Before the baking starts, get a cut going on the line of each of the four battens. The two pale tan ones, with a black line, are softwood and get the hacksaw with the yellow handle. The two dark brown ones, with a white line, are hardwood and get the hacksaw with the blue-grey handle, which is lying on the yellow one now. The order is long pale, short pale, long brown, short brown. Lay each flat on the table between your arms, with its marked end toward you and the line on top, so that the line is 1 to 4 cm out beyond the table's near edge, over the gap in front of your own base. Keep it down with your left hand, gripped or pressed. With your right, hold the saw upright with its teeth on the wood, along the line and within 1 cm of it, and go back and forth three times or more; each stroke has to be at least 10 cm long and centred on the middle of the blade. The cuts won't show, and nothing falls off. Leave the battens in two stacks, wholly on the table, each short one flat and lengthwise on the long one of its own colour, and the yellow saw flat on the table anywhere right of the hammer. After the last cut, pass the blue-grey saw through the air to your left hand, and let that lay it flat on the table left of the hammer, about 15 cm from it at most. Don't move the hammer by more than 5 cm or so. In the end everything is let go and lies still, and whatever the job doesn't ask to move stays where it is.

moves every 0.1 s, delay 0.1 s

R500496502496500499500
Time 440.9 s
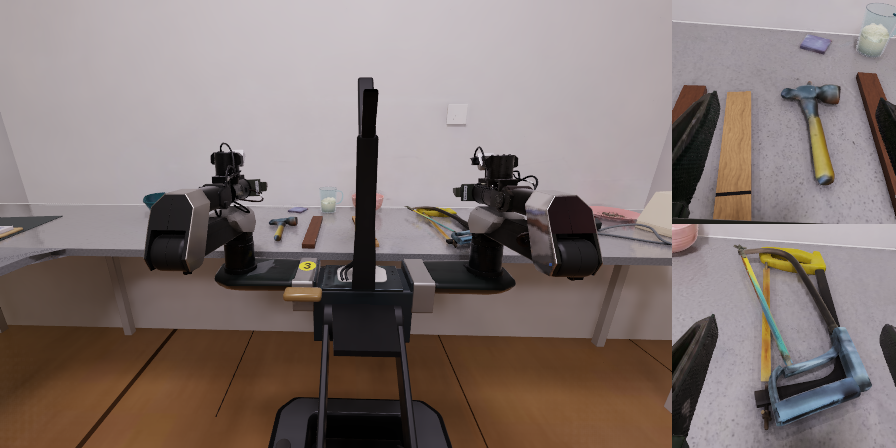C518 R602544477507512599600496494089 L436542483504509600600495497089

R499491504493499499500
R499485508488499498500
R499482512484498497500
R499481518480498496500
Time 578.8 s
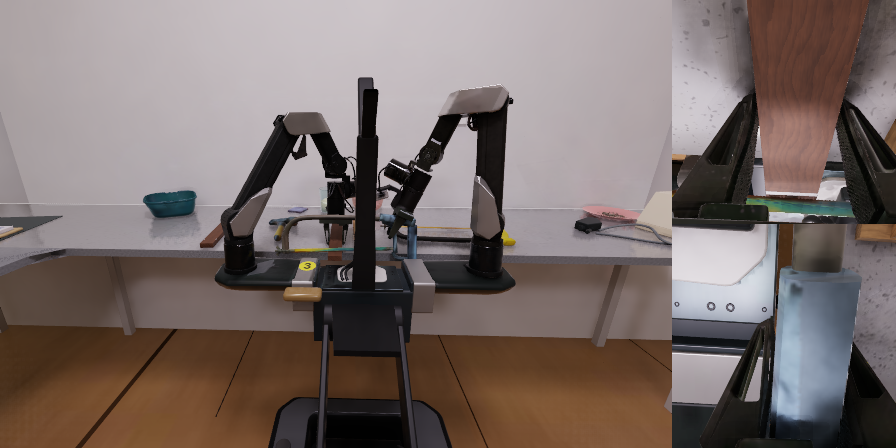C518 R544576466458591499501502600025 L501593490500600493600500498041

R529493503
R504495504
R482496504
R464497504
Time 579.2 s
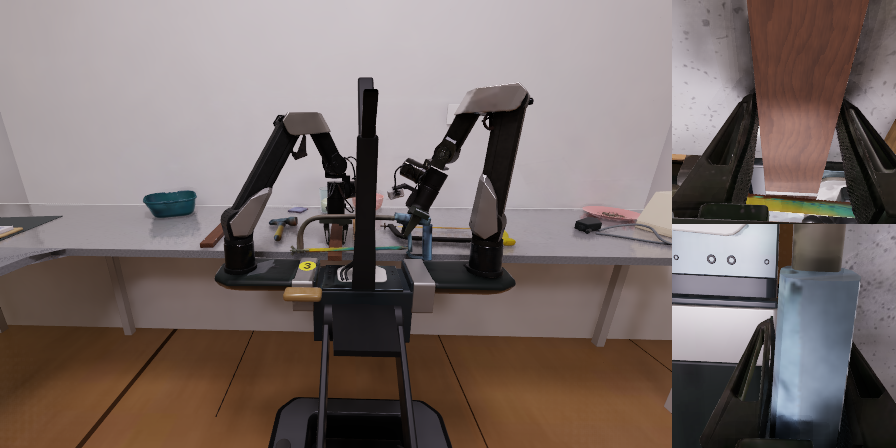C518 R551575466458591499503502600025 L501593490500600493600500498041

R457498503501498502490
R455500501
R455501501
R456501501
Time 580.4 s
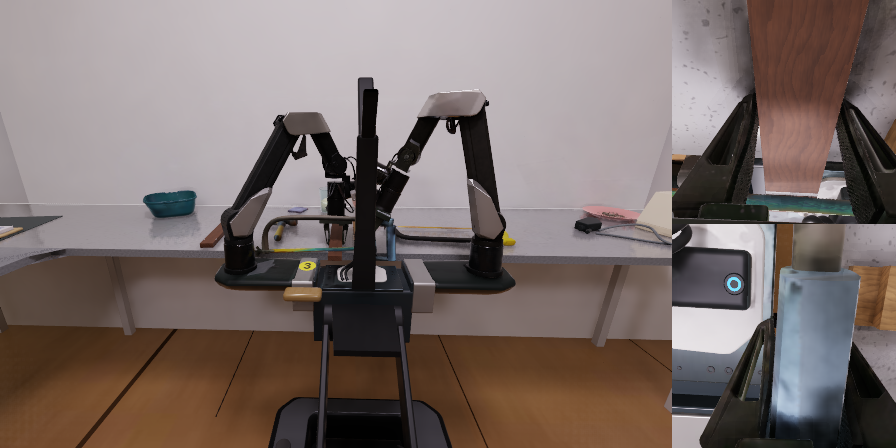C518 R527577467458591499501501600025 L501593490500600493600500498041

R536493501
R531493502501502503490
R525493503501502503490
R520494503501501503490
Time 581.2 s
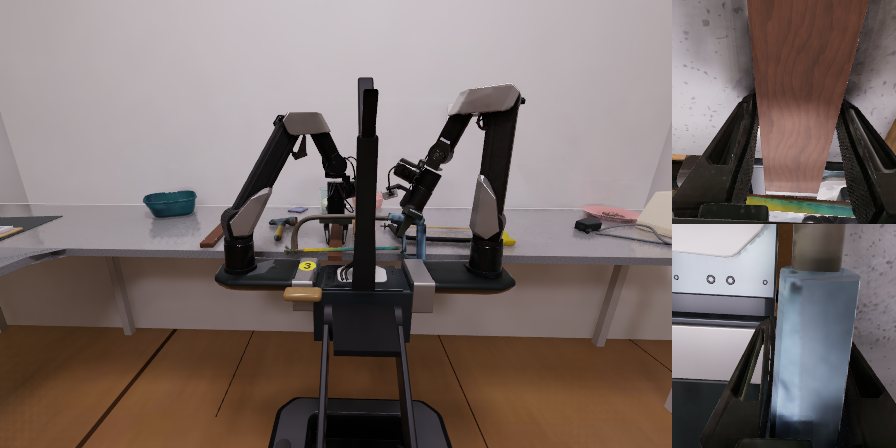C518 R548576466458591499502502600025 L501593490500600493600500498041

R506496502
R505496502
R506497502
R505497502
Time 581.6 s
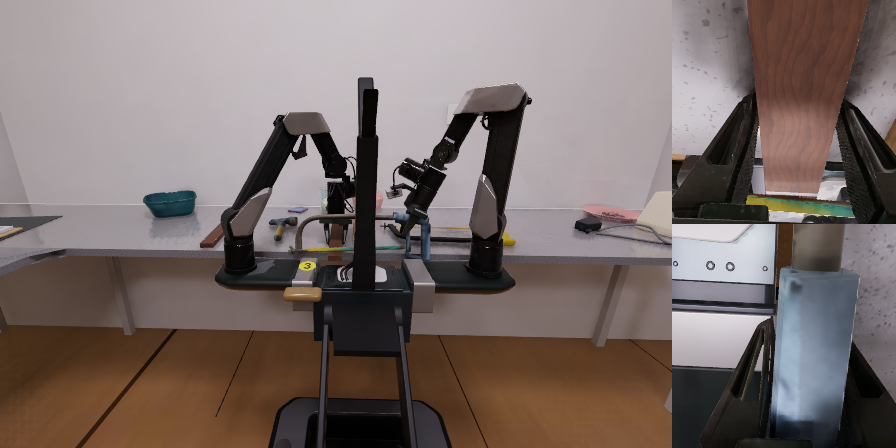C518 R551575466457590499502502600025 L501593490500600493600500498041

R503497502
R500497501
R498497501
R498497502
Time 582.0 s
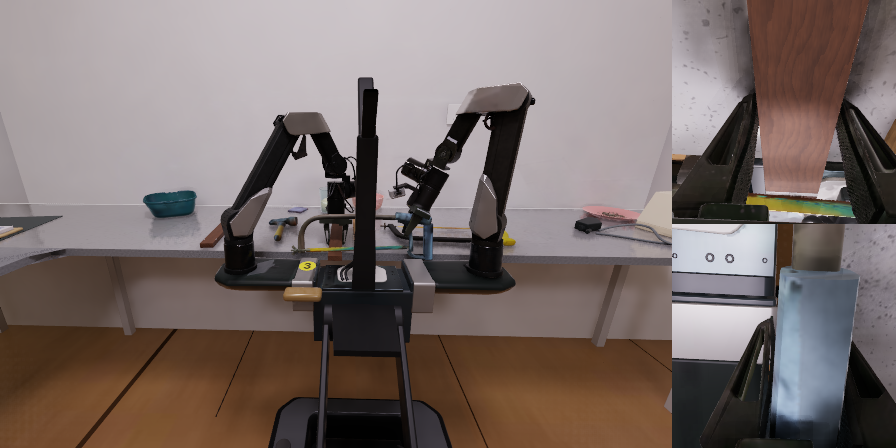C518 R552575466457590499502502600025 L501593490500600493600500498041

R498497502
R498497502
R498498501
R498498501
R498498501
R498499501
R498499501
R499499501
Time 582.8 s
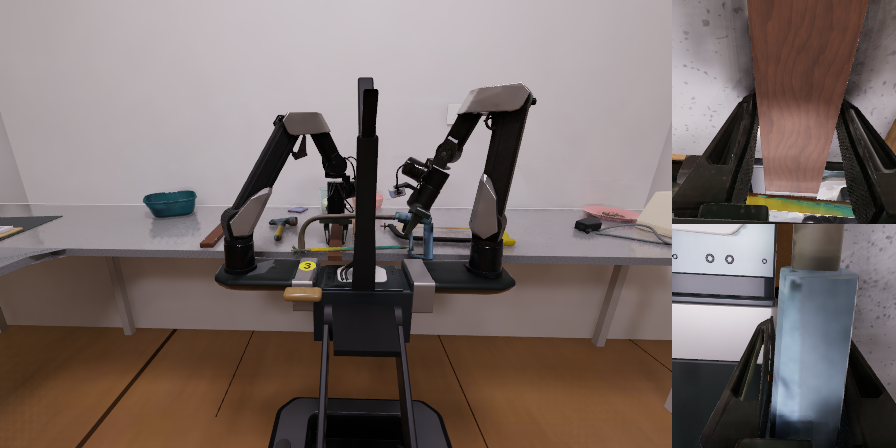C518 R552575467457590500502501600025 L501593490500600493600500498041

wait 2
R499496501
R499492501500500502490
R498482500501500506490
R499475500501500508490
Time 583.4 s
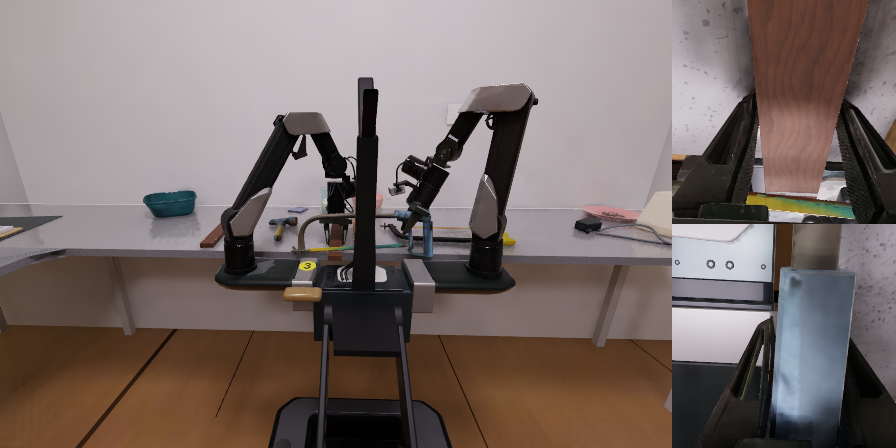C518 R551572467454589500502502600025 L501593490500600493600500498041

R499467501501500512490 L498497502
R496462503501500515490 L496494504
R496462504502501515490 L490491510
R497466503502501514490 L483488517
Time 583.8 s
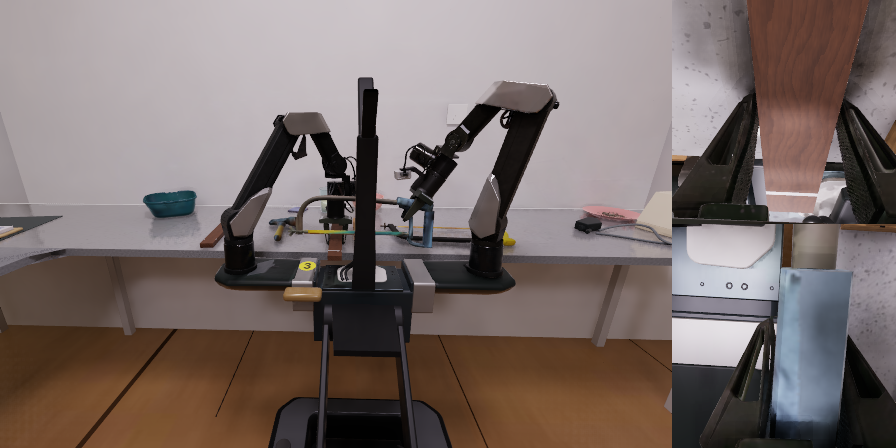C518 R550561466442581498501503600025 L501593491500600493600500497041

R498475502502501510490 L477489523
R498482503502501507490 L475490526
R499491502501500504490 L474492527
R499495501 L476494524500500500490
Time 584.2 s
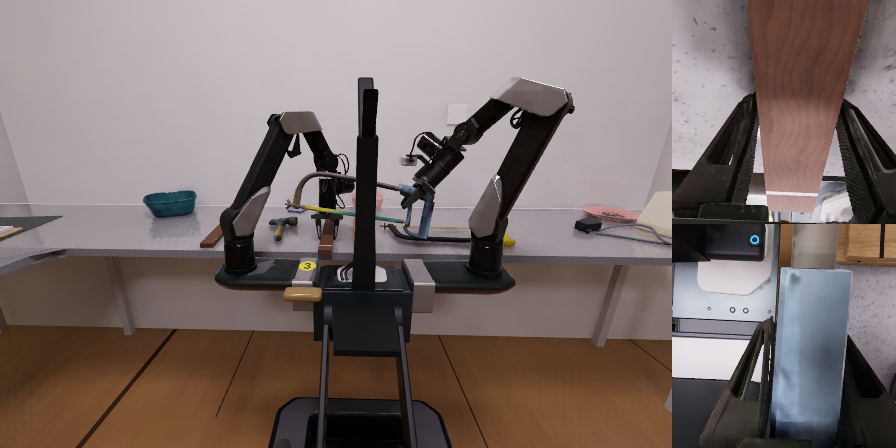C518 R550554467433574500502502600025 L493591499499600492600500496041

R500498500 L482494517
R499498500 L485495513
R499498500 L487496512
R499498500 L488496511
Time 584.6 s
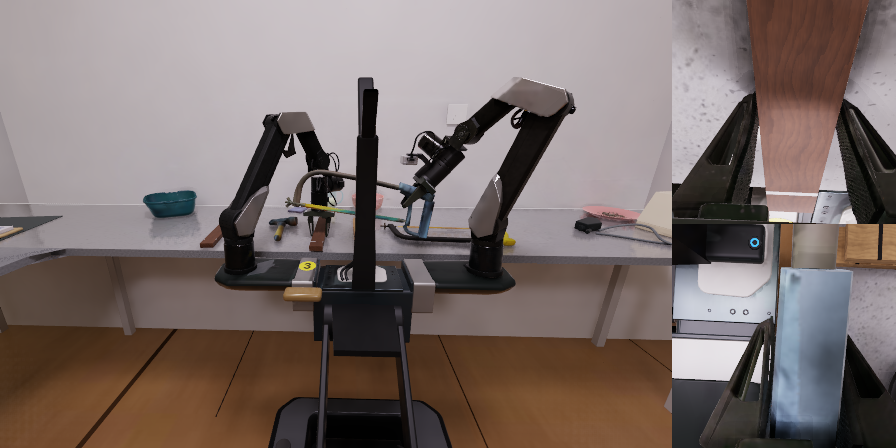C518 R550553467433574500502501600025 L486591506499600492600500496041

R499498500 L490497509
L493497504
L495498503
L495500503
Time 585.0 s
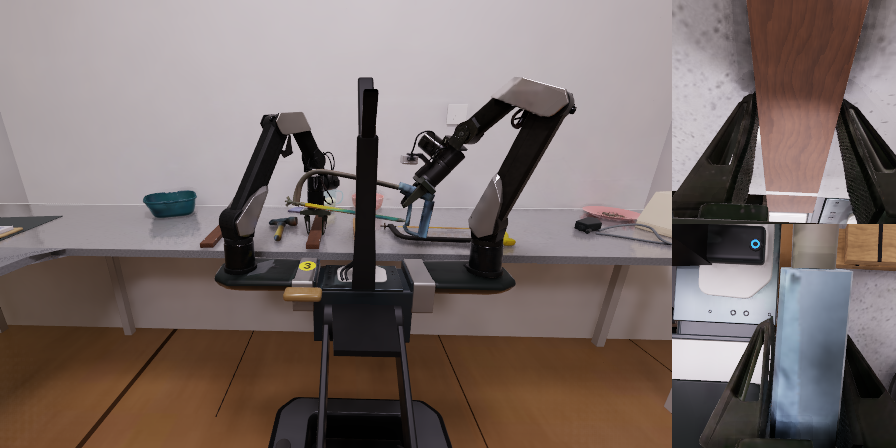C518 R550553467432574500502501600025 L483591510500600493600500496041

L494501503
L495501503
L496501501
L497501499
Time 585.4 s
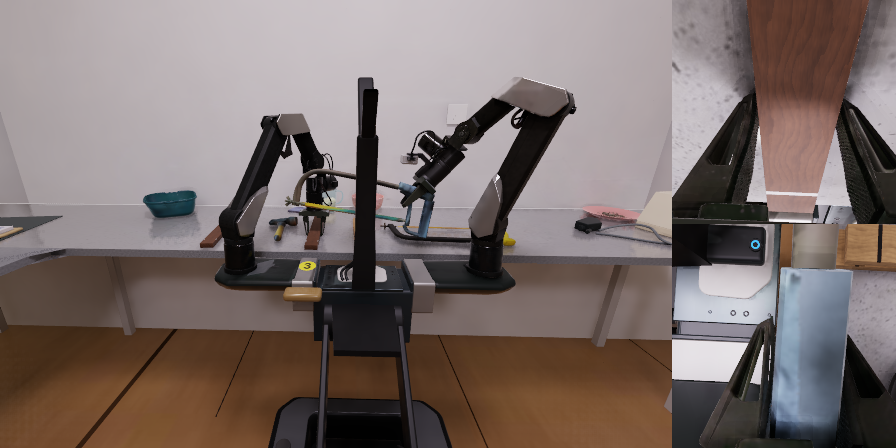C518 R550553467432573500502501600025 L482593511500600493600500497041

L498500500499500500522
L498500500499500500522
L498500499499500500518
L498498498
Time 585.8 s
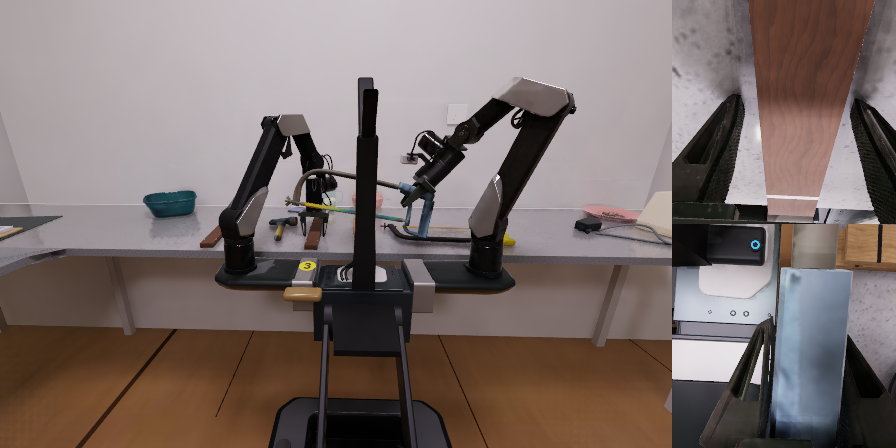C518 R550553467432573500502501600025 L482593511500600493600500497060

L498497498
L499497498
L499497499
L499498499
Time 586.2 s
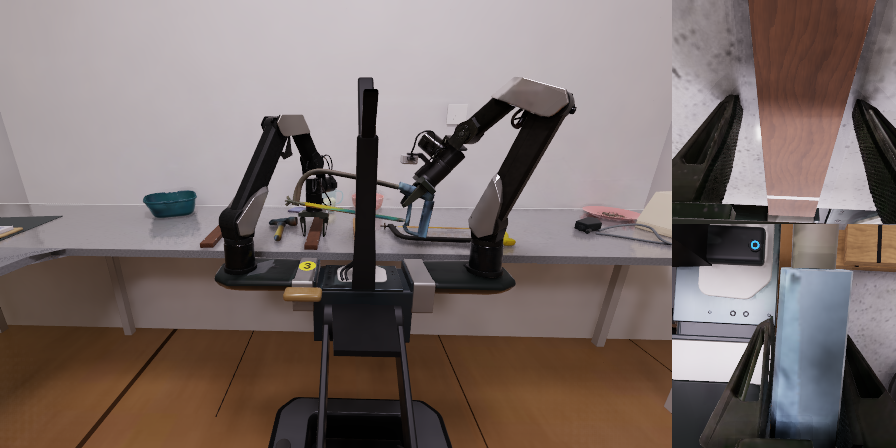C518 R550553467432573500502501600025 L482593511500600492600500497062

hold
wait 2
L500495500
L500491500
L496485501501500500509
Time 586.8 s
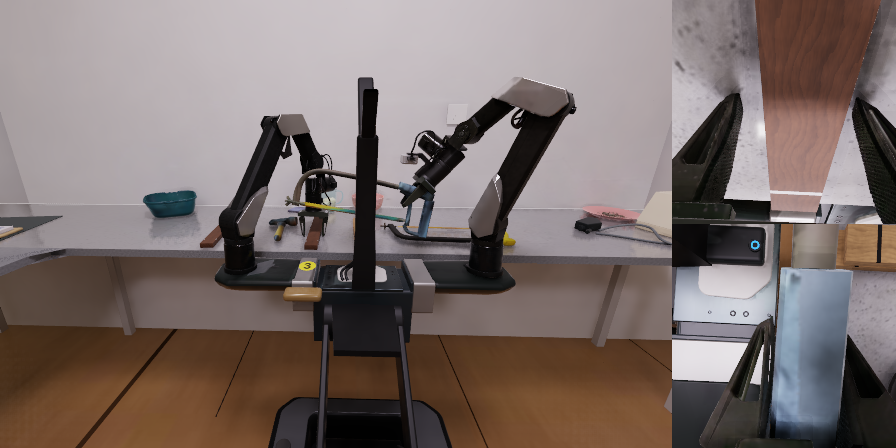C518 R550553467432573500502501600025 L481592511499600491600501497062

L492481502501500500509
L482479503501499500506
L475480504
L468485504
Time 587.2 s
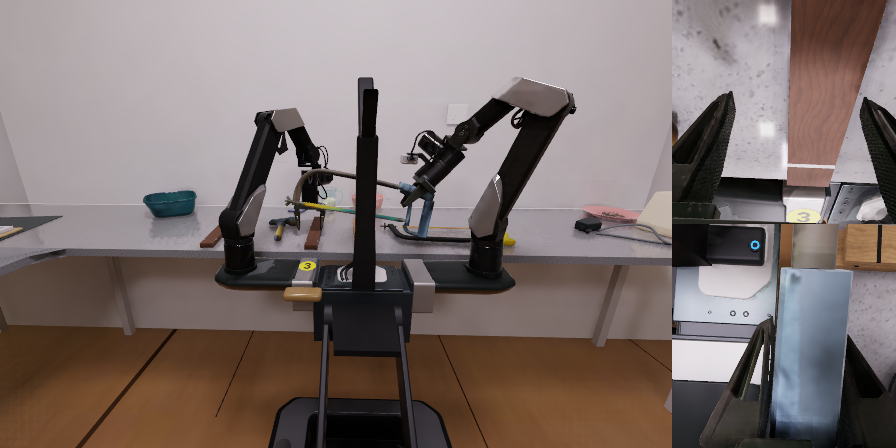C518 R550553467432573500502501600025 L475585512500600492600500496071

L464489502
L462493502500497500500
L462495502500497500500
L462497502
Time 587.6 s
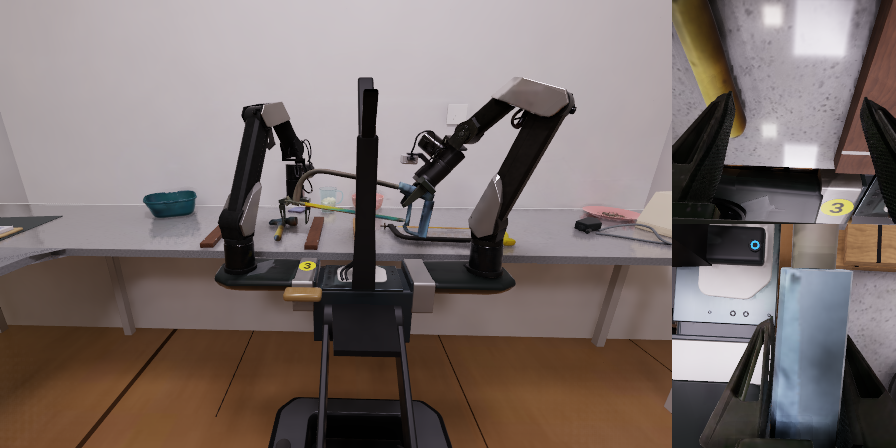C518 R550553467432573500502501600025 L463581512500600492600500497071

L463498502500497500500
L463498503500496500500
L463498503500497500500
L462498503
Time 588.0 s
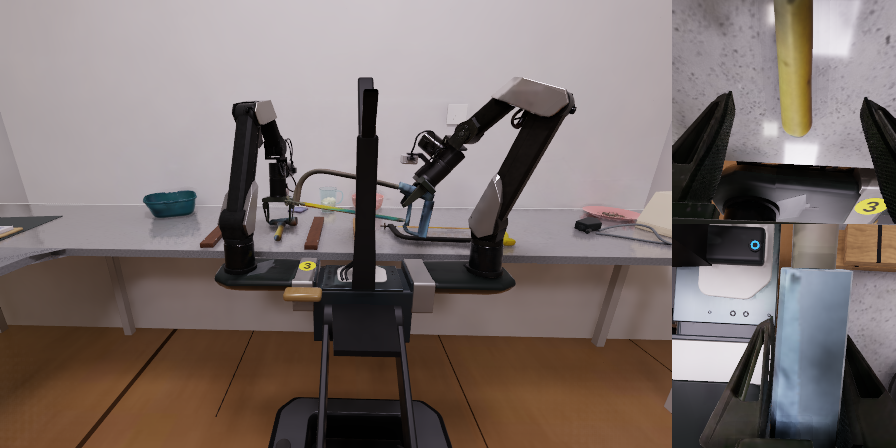C518 R550553467432573500502501600025 L449580513500600492600500499071

L462497502500497500500
L462496502500496500500
L463495502500497500500
L463494503
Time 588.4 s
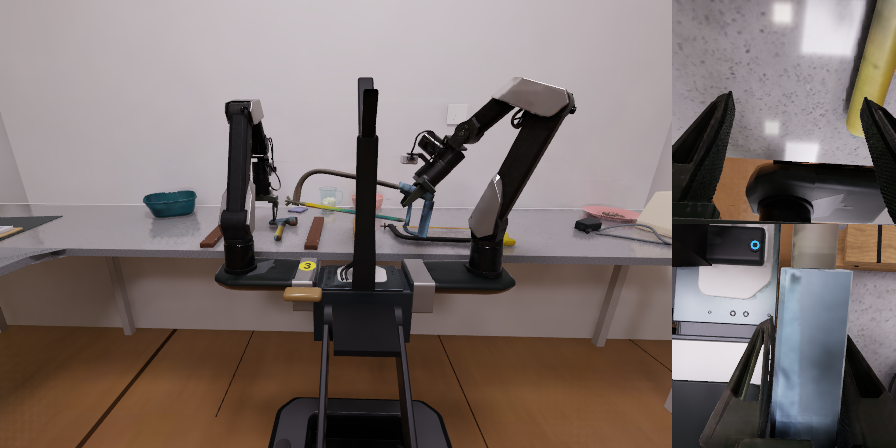C518 R550553467432573500502501600025 L434579514500600491600500500071

L462494503501497501500
L462494503501496501500
L462495503500497500500
L462495504
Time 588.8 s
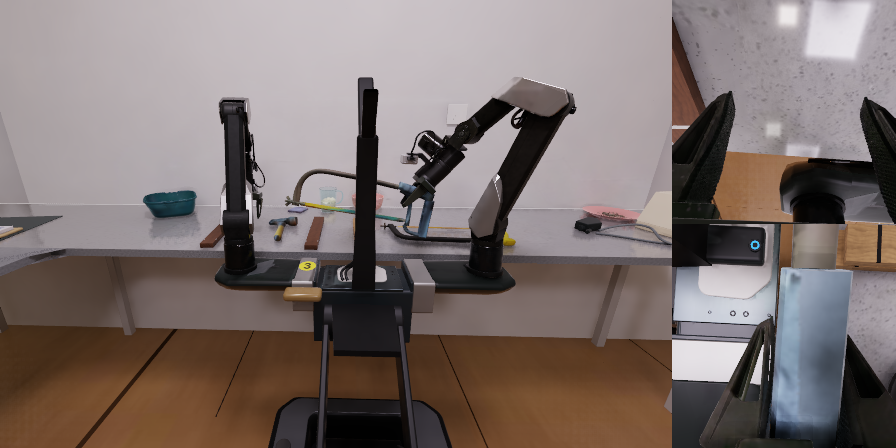C518 R550553467432573500502501600025 L420577515500600493600500502071

L462496503499497500500
L465496503499497500500
L470497503
L476498502
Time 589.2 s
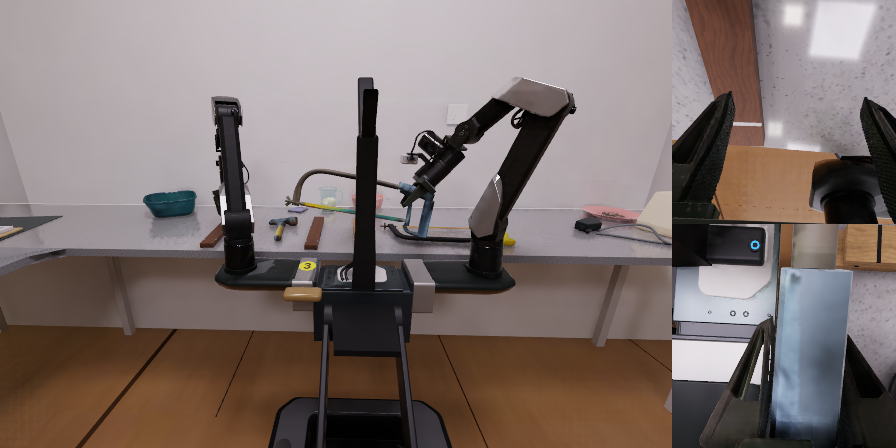C518 R550553467432573500502501600025 L407574516500600492600500504071

L480499501500498500500
L484499501
L487500501
L490500501
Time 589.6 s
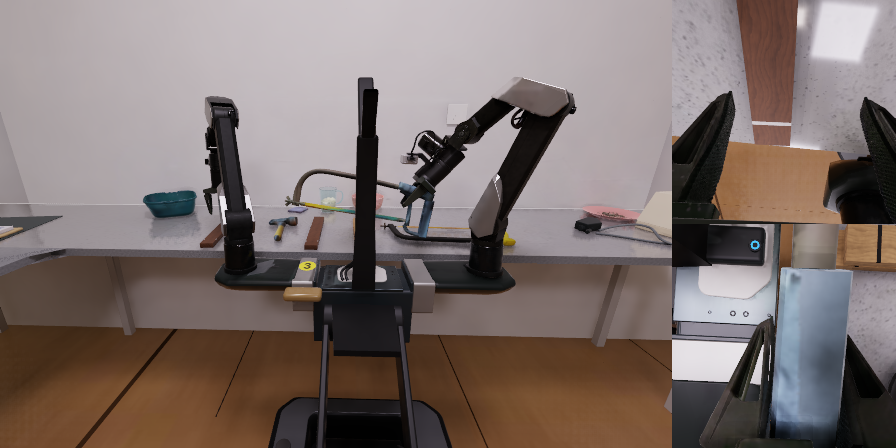C518 R550553467432573500502501600025 L399573516500600493600501505071

L491501501
L494501501
L494501501
L493500501
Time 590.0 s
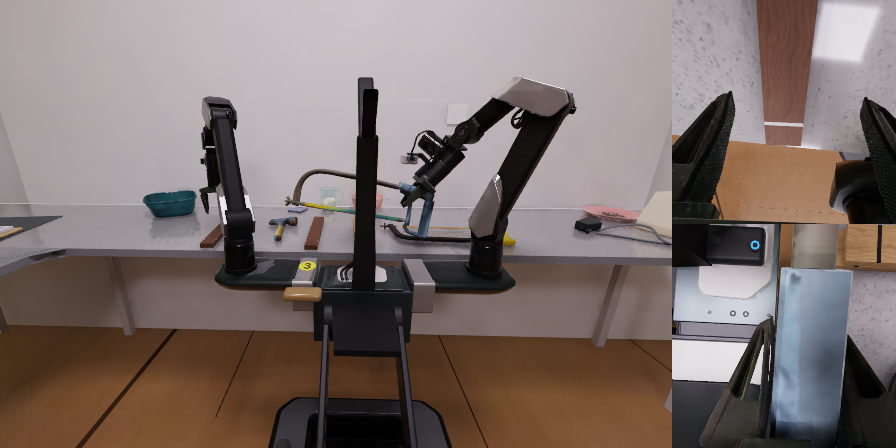C518 R550553467432573500502501600025 L396573516500600493600501505071

L492500501
L496501501
L498502500
L500502500
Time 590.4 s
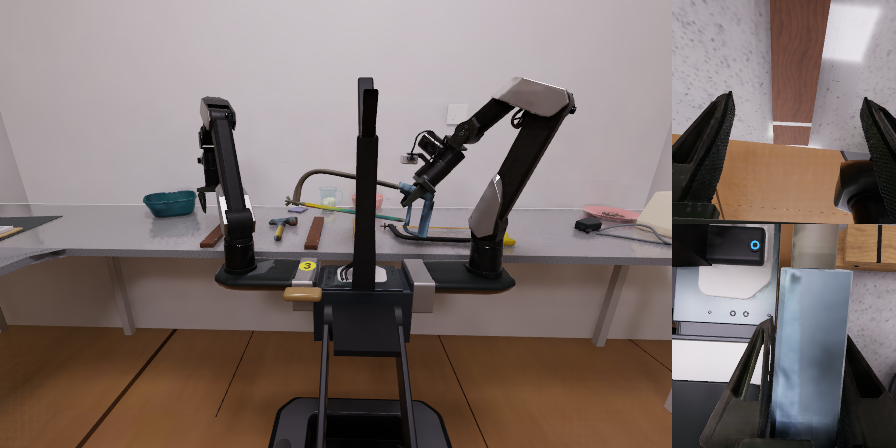C518 R550553467432573500502501600025 L394572516500600493600501505071

L500502500
L500502500
L500502500
hold
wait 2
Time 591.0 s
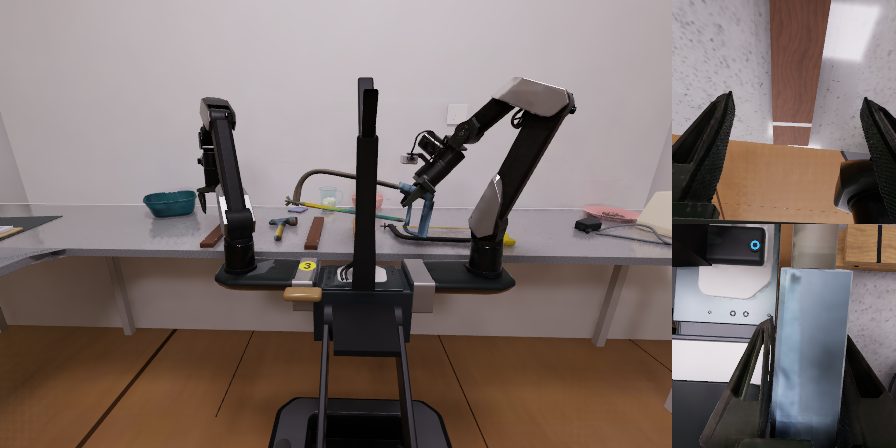C518 R550553467432573500502501600025 L394572516500600492600500505071

hold
L500506500500499500494
L500512499500500500494
L500524496
L501529495
L501523494
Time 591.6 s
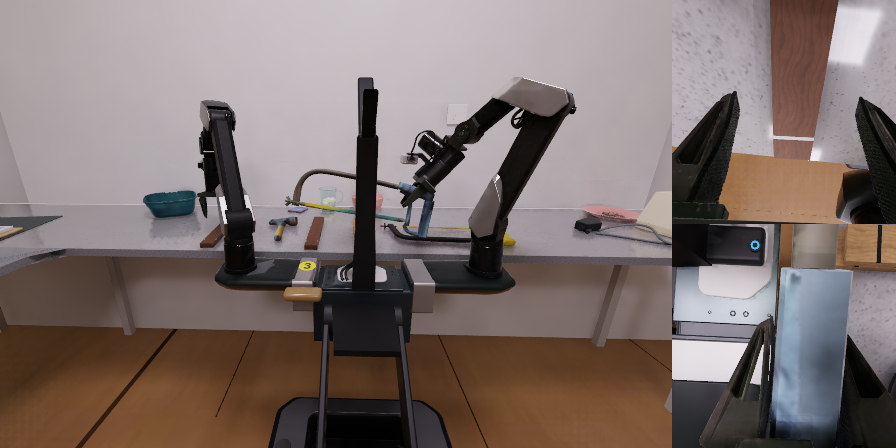C518 R550553467432573500502501600025 L394580516500600493600501505065

L501519496
L500517498
L500517498
L500514497
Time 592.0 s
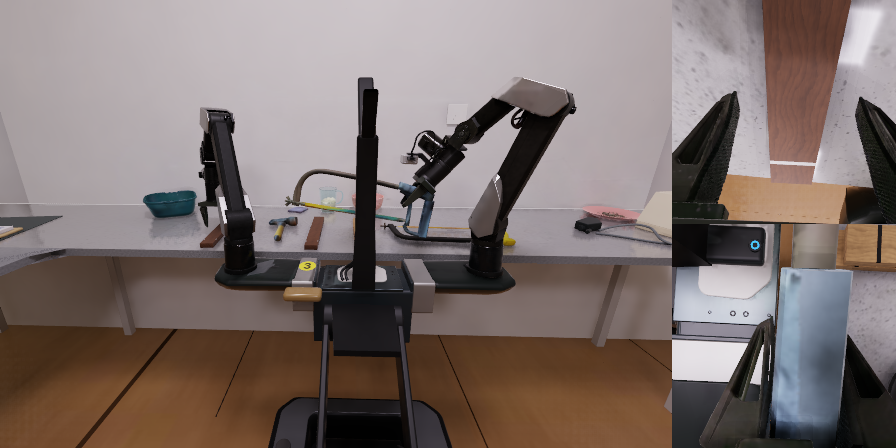C518 R550553467432573500502501600025 L394586516500600493600501505065

L500511498
L500507498
L500506499
L500506499
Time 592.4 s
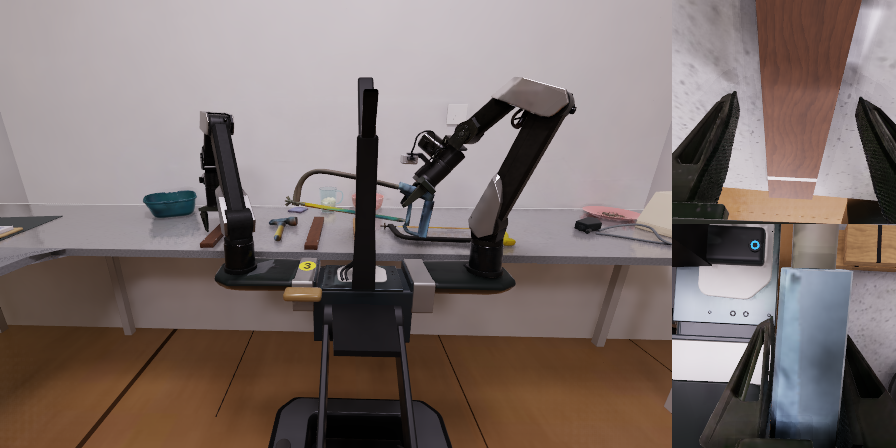C518 R550553467432573500502501600025 L394590515500600493600500505065

L500508499
L501509498
L501506499
L501502499500501500460
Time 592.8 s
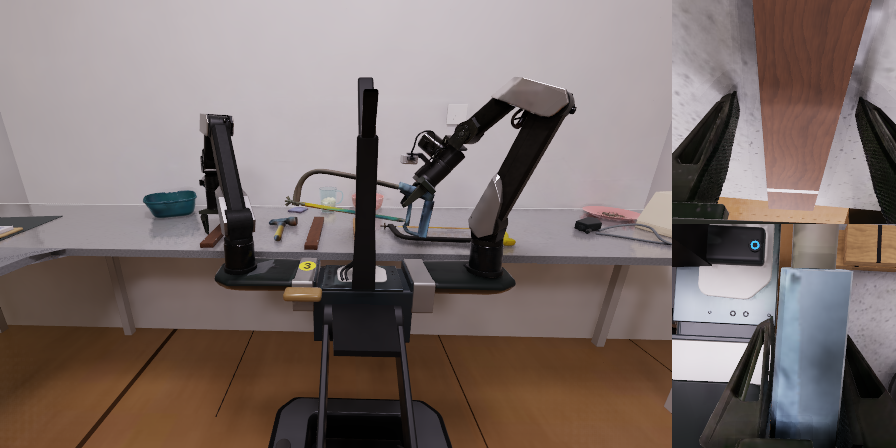C518 R550553467432573500502501600025 L394592515500600493600500505065

L500500500500501500460
L500500500500500500460
L500500500500500500460
L500500499500500500460
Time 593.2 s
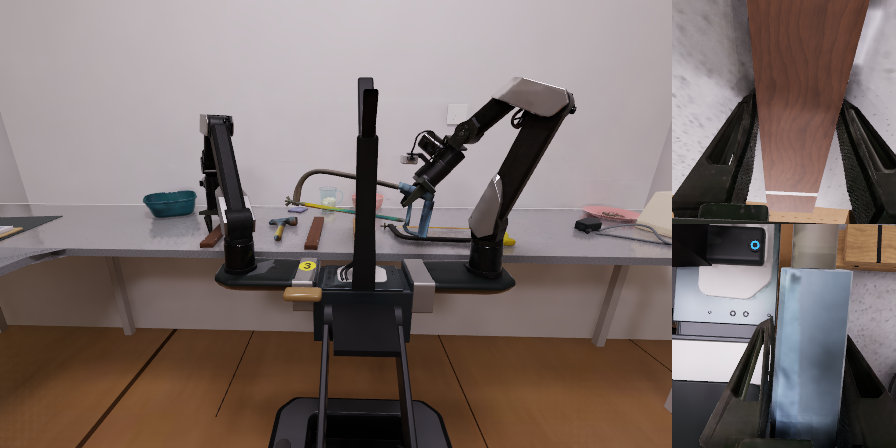C518 R550553467432573500502501600025 L394592515500600493600500505042

L500500499500500500460
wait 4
L500495500
L500490500
L503482499
L505475500
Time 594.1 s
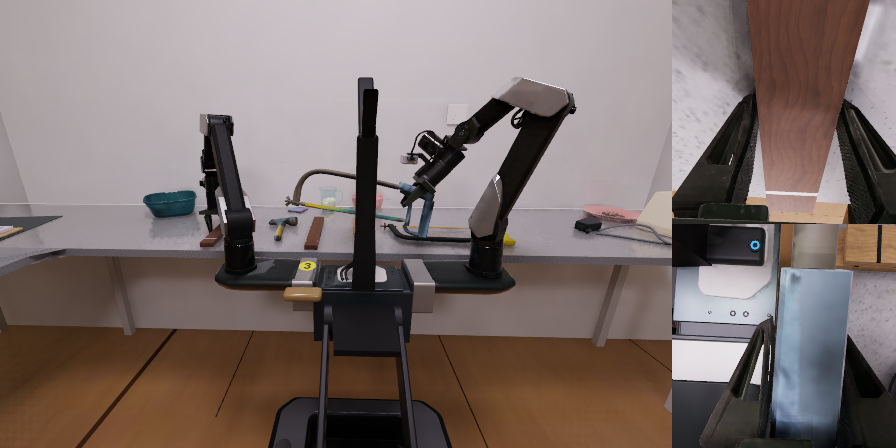C518 R550553467432573500502501600025 L395591514501600491600499505042

L512474500
L520476498
L529483496
L534488493500502501490
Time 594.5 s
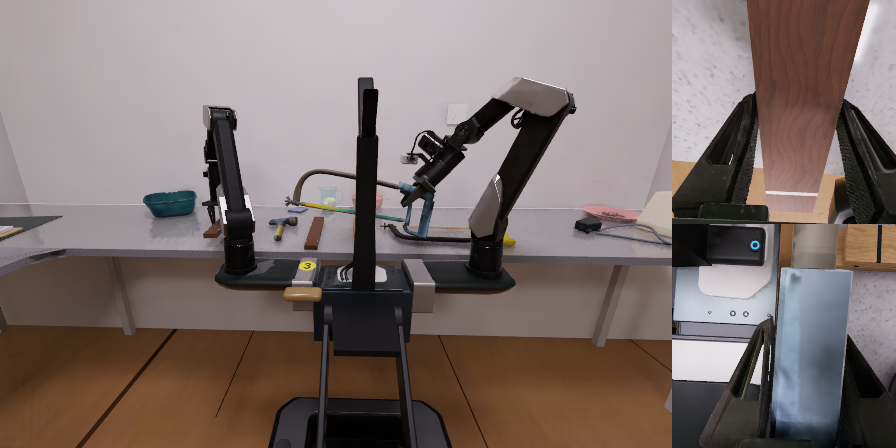C518 R550553467432573500502501600025 L401582513501600492600500506041

L537493492
L536495492
L536496492
L536497492501502500490
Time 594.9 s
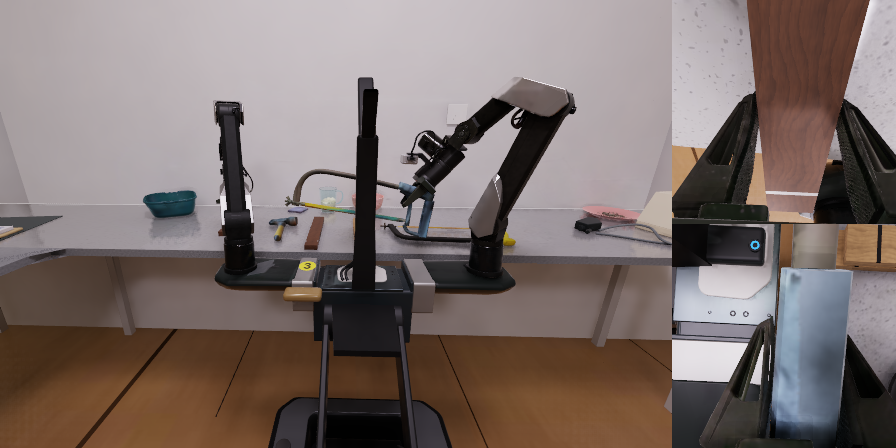C518 R550553467432573500502501600025 L416581509500600491600500505041

L537498492501503500490
L537498491
L537498491
L537498492
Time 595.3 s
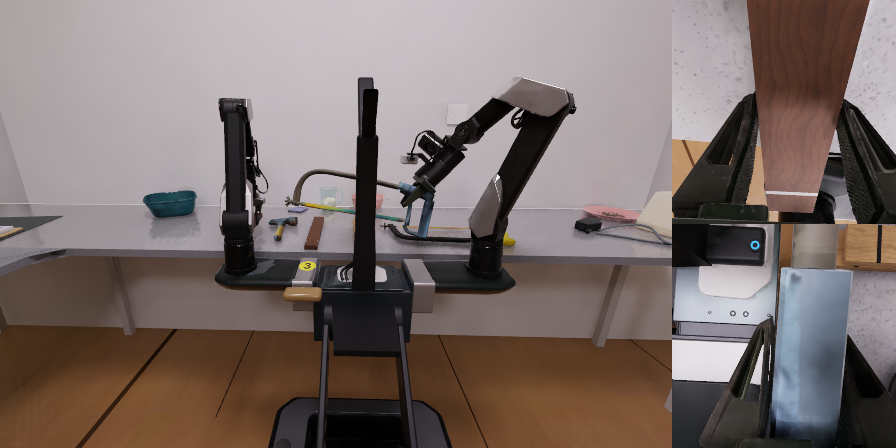C518 R550553467432573500502501600025 L428581506500600491600500504041

L537498492
L537498492501503500490
L537498492501503500490
L537499493501503500490
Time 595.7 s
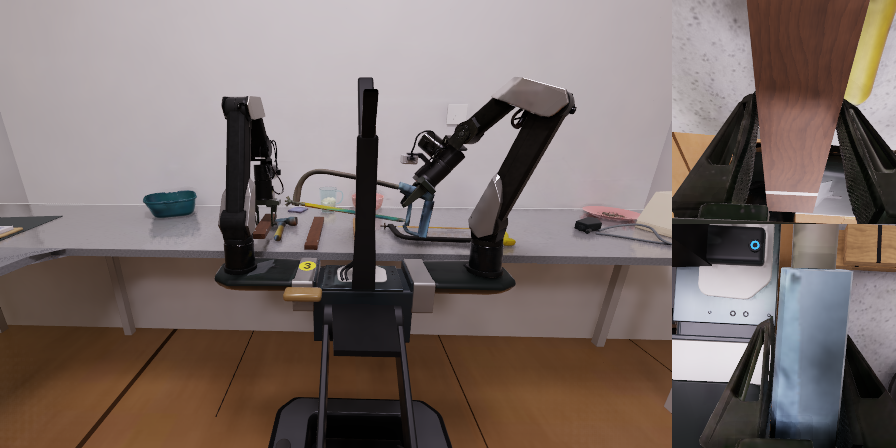C518 R550553467432573500502501600025 L444581502500600491600500503041

L537499493501503500490
L537499493501503500490
L538499493
L538499493
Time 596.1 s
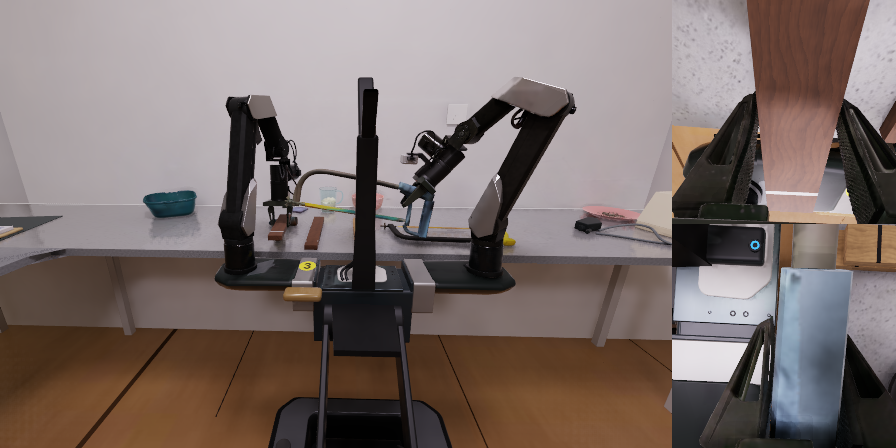C518 R550553467432573500502501600025 L456580499500600491600500502041

L538499493
L538499493
L538499493501503500490
L538500493501503500490
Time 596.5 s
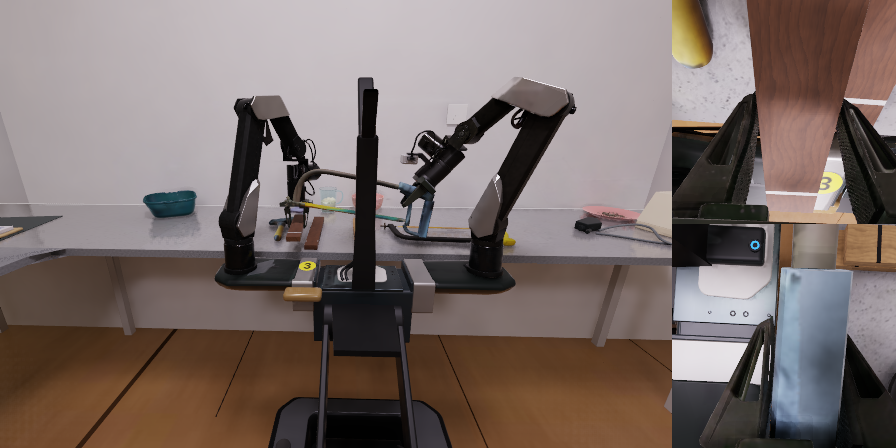C518 R550553467432573500502501600025 L470580496500600492600500502041

L538501493
L538501493
R500503500500500499490 L537505493500502500490
R500506500500500498490 L536509493
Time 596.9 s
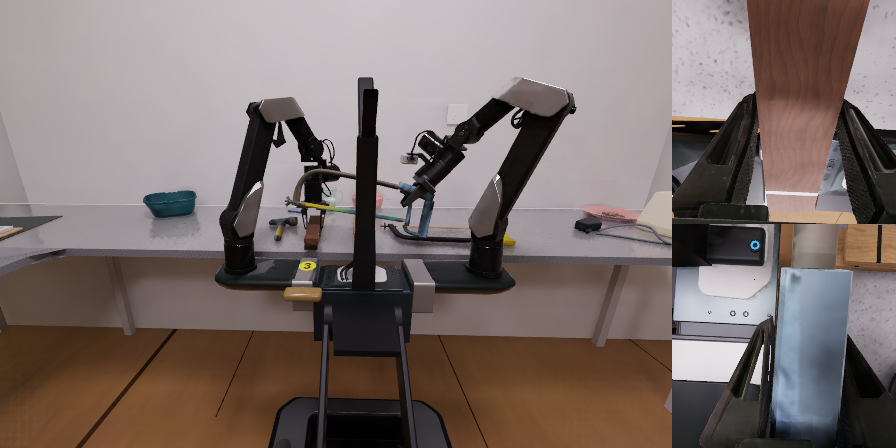C518 R550553467432573500502501600025 L485581493500600492600500500041

R501513500500500495490 L533514493
R502517499499500493490 L529516494
R502515498498500495490 L520512497
R501517498499500494490 L515511498500501500490
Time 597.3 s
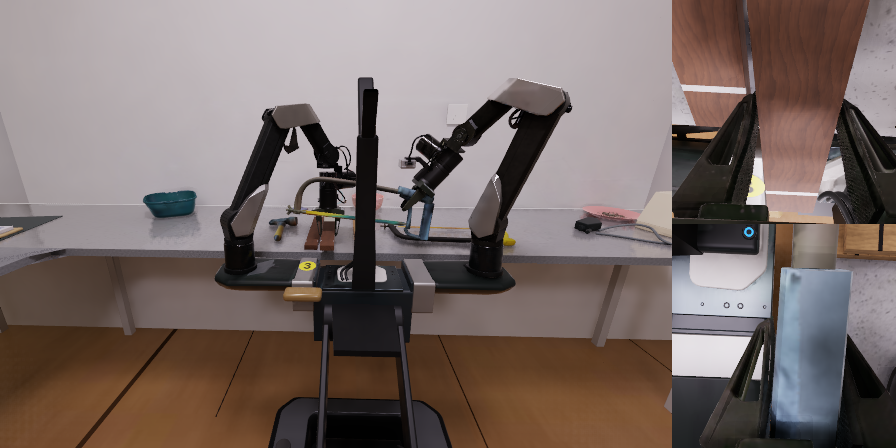C518 R550556468436577501502500600025 L496586491500600492600500499041

R501518499499500493490 L513511499
R502519497499499493490 L514510499
R502517497498499494490 L509509499
R501514498499499495490 L505507500
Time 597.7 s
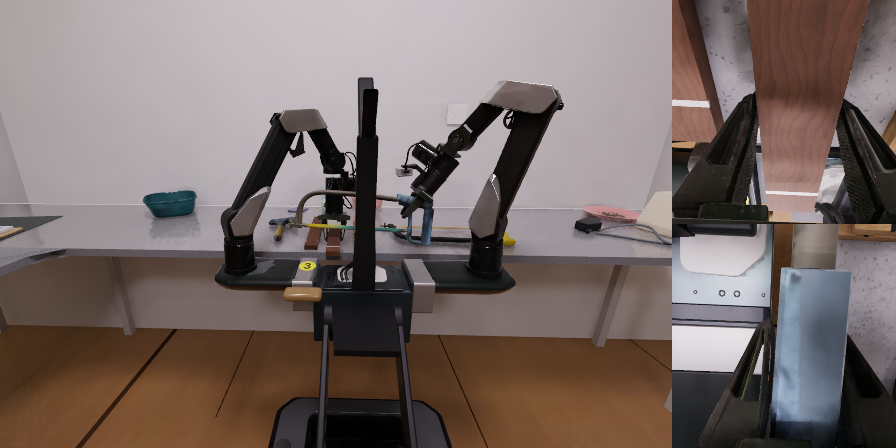C518 R550562468441581501502500600025 L500590490500600492600500498041

R501512499499500496490 L503505500
R502511498499500496490 L502504500
R502510498499500496490 L502504500
R502509498499500496490 L501504500
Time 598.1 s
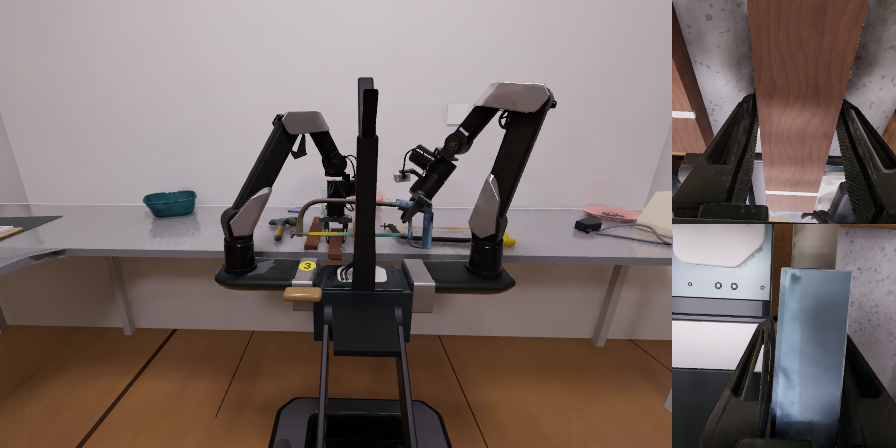C518 R551565468445583501502500600025 L501592490500600492600500498041

R501509498499500497490 L501505500
R502507498 L501503500
R502505498
R502503499
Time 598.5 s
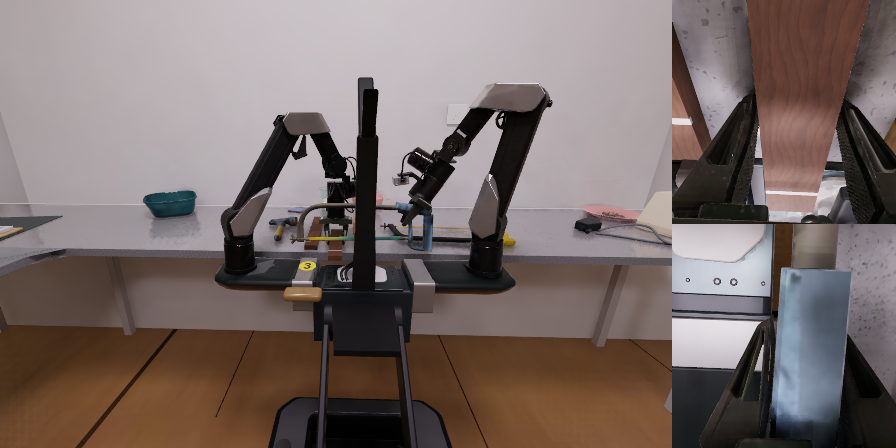C518 R551567467447585500502501600025 L501593490500600492600500498041

R502503499
R501503499
R501503499
R501502499
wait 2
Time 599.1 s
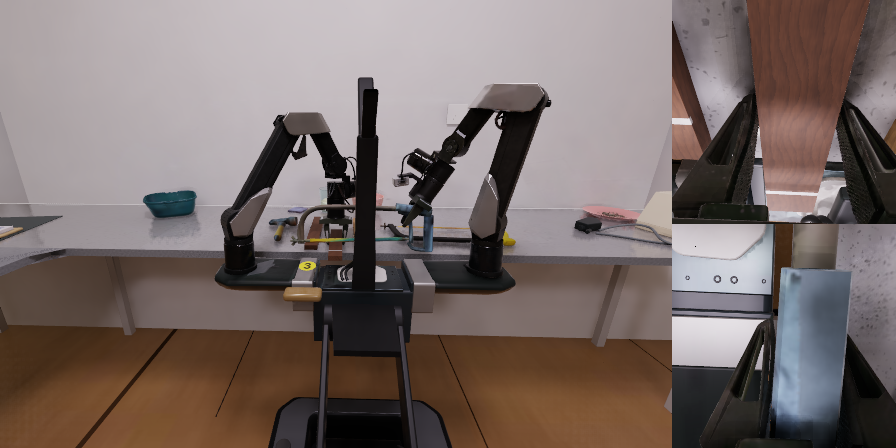C518 R551568467447585500502501600025 L501593490500600492600500498041

hold
R501505500500500498490
R501509500500500497490
R501511500
R501509499499499497490
R501508500500500496490
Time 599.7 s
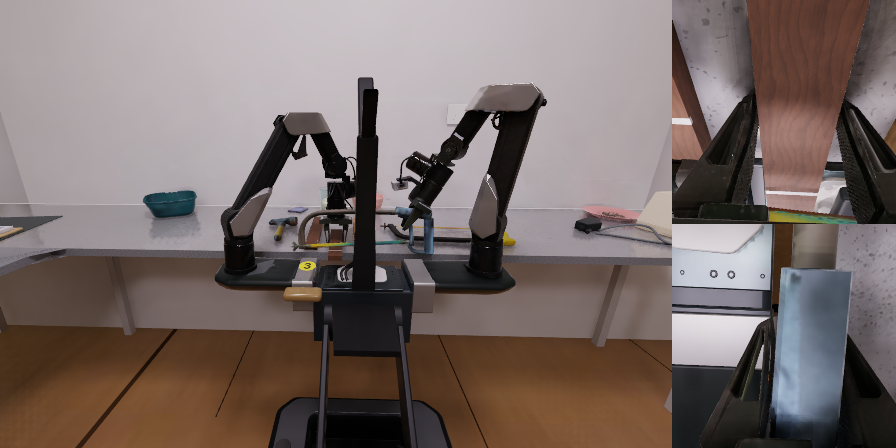C518 R551571467450586500502501600025 L501593490500600492600500498041

R501508500500500496490
R500506499
R503506499499500496490
R505507498499500495490
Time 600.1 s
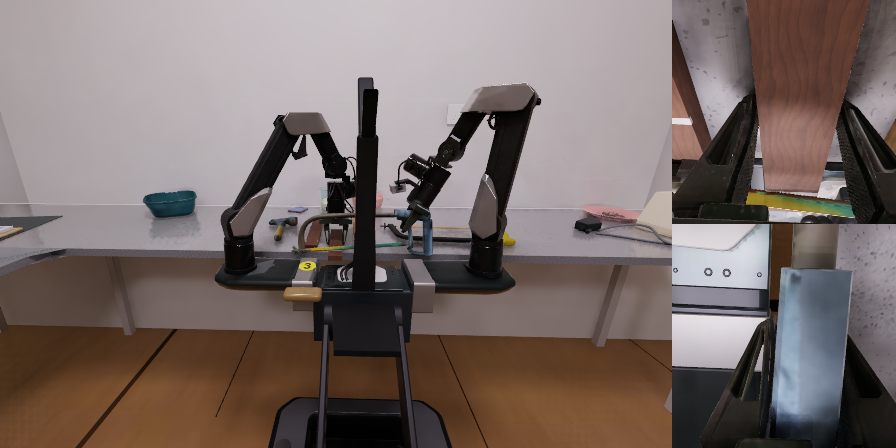C518 R551572468452588501502500600025 L501593490500600492600500498041

R505507498499500495490
R505506498499500496490
R504504498499500497490
R504503497
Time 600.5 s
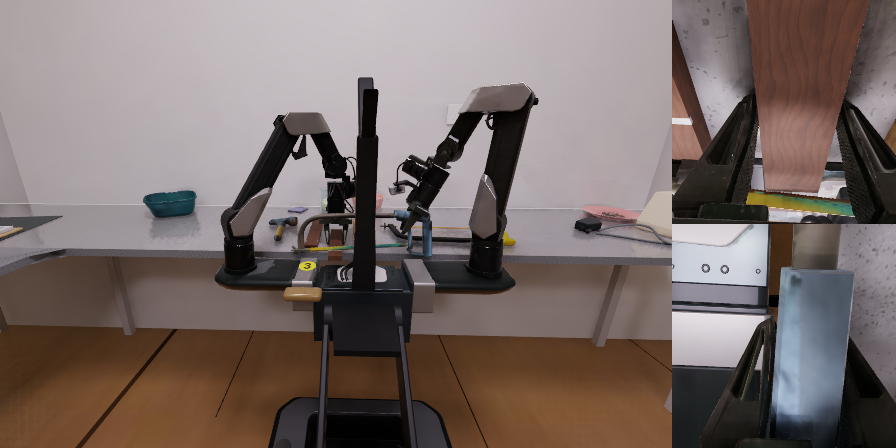C518 R551573468454589501502500600025 L501593490500600492600500498041

R504503498
R504503498
R503503498
R503502498
R502502499
R502501499
